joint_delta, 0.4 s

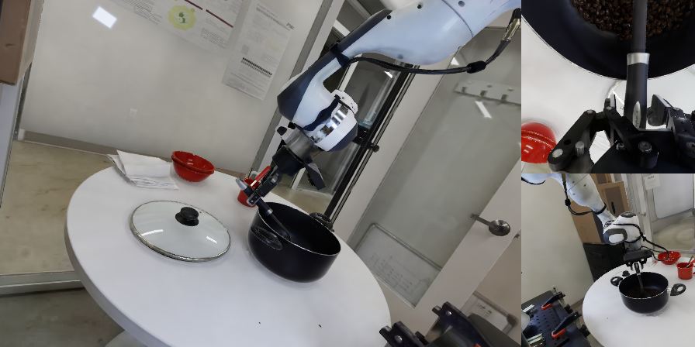R joints -3 46 2 -108 42 162 -88, 648 -5 125, 21 23 -95, -74 68 0, 52. Camera 142 458 369, 72 -65 -24, -53 -75 40

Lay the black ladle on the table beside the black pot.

R500500500500502500498448
